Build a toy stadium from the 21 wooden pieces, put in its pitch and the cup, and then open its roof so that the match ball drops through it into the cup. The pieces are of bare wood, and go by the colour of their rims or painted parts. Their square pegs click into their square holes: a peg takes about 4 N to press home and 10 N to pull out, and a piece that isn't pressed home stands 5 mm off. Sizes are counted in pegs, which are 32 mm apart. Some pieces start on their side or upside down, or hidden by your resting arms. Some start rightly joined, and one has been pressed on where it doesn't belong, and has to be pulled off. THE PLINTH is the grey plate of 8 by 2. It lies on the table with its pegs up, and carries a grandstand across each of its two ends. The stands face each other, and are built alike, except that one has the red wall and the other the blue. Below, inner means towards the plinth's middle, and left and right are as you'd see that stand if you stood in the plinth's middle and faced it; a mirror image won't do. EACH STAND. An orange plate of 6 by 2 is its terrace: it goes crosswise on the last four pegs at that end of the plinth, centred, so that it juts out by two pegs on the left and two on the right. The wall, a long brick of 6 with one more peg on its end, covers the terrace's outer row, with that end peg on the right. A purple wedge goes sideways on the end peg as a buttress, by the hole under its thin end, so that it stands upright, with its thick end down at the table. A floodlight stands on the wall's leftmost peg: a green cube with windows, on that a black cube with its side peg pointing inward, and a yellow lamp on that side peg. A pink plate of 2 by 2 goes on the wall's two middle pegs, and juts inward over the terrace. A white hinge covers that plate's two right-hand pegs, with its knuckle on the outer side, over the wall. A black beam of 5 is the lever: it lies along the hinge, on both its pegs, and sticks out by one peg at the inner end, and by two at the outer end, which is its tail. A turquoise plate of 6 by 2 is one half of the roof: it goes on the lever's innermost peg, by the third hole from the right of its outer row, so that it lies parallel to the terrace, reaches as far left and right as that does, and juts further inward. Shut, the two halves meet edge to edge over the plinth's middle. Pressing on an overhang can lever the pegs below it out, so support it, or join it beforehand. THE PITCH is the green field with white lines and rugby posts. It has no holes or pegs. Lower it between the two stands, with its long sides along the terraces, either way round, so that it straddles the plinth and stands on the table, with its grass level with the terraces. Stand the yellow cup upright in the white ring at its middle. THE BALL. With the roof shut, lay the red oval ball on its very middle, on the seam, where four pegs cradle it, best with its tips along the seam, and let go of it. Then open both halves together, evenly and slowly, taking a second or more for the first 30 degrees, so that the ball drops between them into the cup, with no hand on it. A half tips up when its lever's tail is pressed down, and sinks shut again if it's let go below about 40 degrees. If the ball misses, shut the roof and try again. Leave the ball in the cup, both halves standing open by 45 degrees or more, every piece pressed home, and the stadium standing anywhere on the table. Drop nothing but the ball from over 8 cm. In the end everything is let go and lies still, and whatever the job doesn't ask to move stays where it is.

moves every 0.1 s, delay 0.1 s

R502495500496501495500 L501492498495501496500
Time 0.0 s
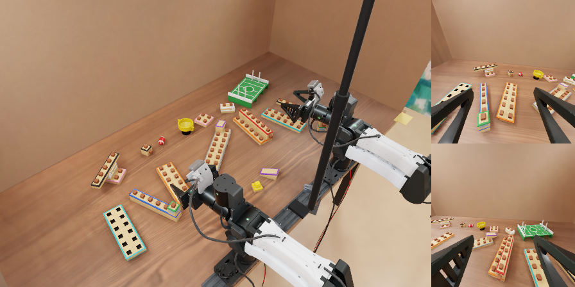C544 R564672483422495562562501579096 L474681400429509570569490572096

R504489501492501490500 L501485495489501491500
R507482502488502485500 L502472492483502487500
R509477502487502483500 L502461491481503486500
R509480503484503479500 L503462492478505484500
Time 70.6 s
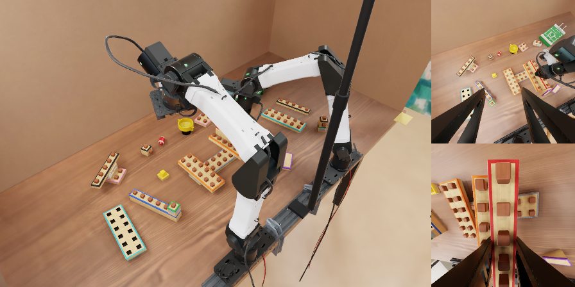C544 R517702462482598496579516559032 L466637422482578560593493537058

R521528539526490495490 L456565492489480483500
R511525524518494496490 L458568487488478483500
R505514515512498498490 L466572482485477484500
R508511512508500497490 L471574480484477484500
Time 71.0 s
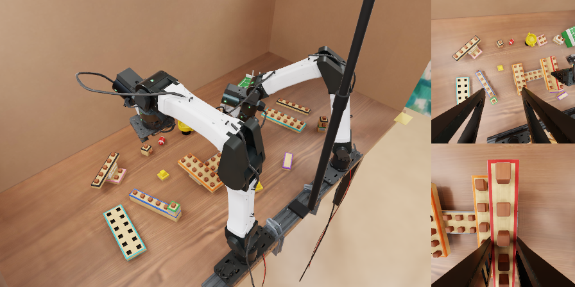C544 R520709471481597514571504570032 L452658419486588546582484555058

R511510510507501495490 L479577476482477485500
R510510509506501495490 L483578473481477486500
R510509509506502496490 L492578469480477487500
R510509509506502496490 L497578467479478488500
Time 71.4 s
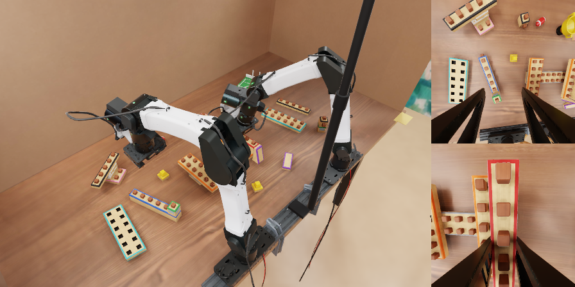C544 R520710472481597515570503571032 L446683413493596526567486573058

R508508508505502496490 L504571467479480490500
R505505506504501497490 L507565469480482492500
R503504504503501498490 L503550479486487496500
R502504502 L498538489492490500500
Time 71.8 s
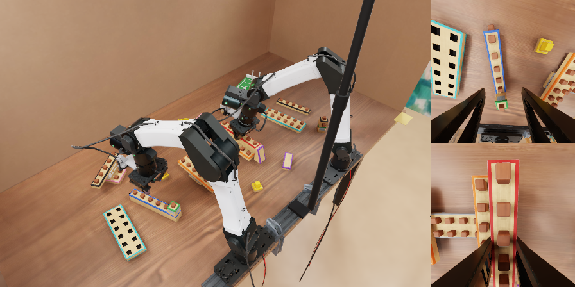C544 R522711473483597519571499570032 L448703405500600507554494584058

R502504501 L498522495496494501500
R500502500 L501512496497496499500
L502508497497497499500
L501507498498497499500
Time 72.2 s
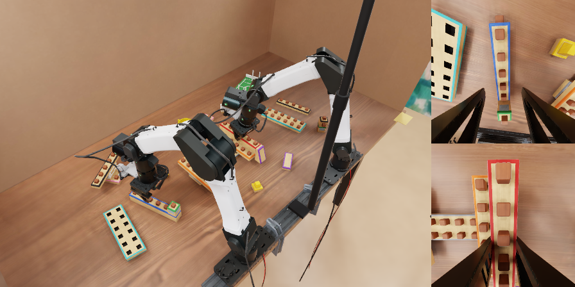C544 R522712474485597521571496570031 L447711403499600502549499587058

L501507498498497499500
L501507498498497498500
L502506498498498498500
L501504499
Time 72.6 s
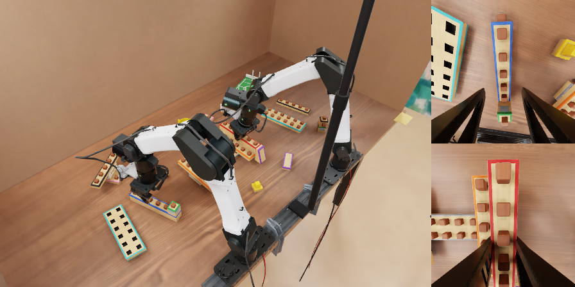C544 R522712474485597521571496570031 L447712402499600501547500588058

hold
hold
hold
R499500499
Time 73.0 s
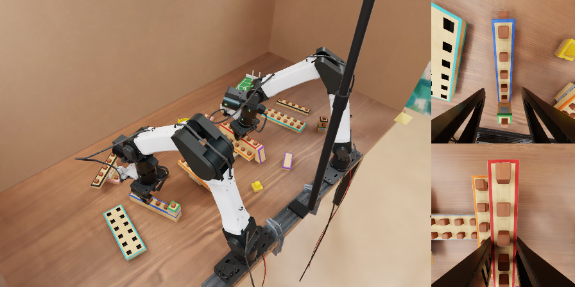C544 R522712474485597521571496570031 L447712402500600500547500589058

R498501499
R499502499
R499503499499500500490
R500504499
R501506499498500499490
R501505499
